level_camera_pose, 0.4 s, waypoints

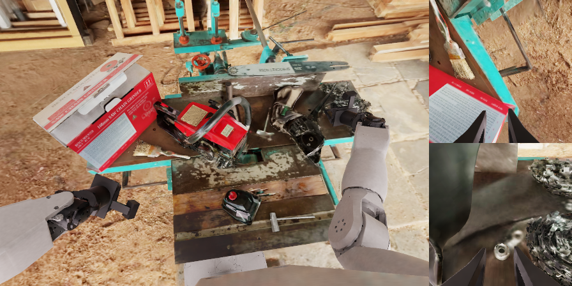R 508 760 573, -25 57 78, 97 8 25, 27. L -301 634 184, 2 88 47, -38 44 -81, 21. Base. Head -8 61. Camera 788, 0 88 48, 100 0 0
R627690393475557578597508525027 L425658296502588547462544419021 B500500500 E500500

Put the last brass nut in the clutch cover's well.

R627691396474557578596508525028 L425659296502588547462544419022 E500501
